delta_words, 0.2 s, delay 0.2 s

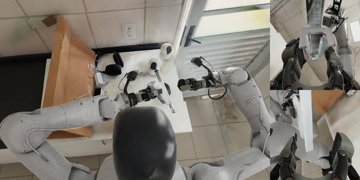R 196 795 402, -97 20 -12, 8 79 61, 75. L 88 778 373, 90 18 39, 33 -86 -38, 41. Camera 1107, -2 90 44, 100 2 0

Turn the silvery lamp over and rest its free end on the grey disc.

R right 1 up 9 near 12 tipnear 3 tipleft 8 close 1 L right 6 up 4 near 1 tipaway 5 cw 2 tipright 6 close 41
